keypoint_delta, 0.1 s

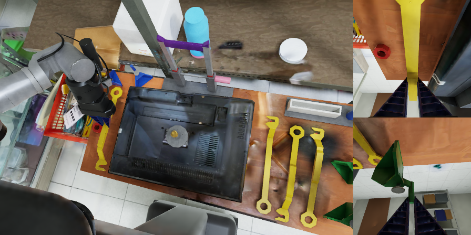R 334 734 -137, -16 84 -51, 96 1 -29, 11. L -408 763 191, -8 92 -37, 99 2 -16, 18. Camera 854, -19 95 25, 98 20 0

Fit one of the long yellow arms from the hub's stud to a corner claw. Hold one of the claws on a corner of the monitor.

R466490506506495490486495497 L516466494483500504518500495
